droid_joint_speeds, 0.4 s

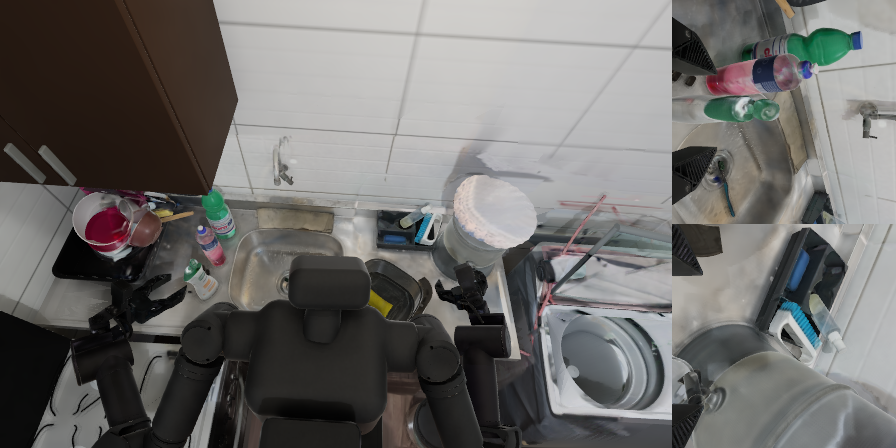R joints 45 -22 -35 -146 -7 46 27, 333 -411 318, 76 1 -65, 26 -92 29, 103. L joints 50 19 58 -112 28 7 -68, 227 481 344, 76 -44 -47, -50 -86 0, 66. Camera -188 -29 1452, 52 2 -85, 7 -100 2

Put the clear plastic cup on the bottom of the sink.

[0.02, 0.00, -0.03, -0.01, -0.01, 0.02, 0.00, 0.00, 0.00, 0.00, 0.00, 0.00, 0.00, 0.00, 0.00, 0.36]
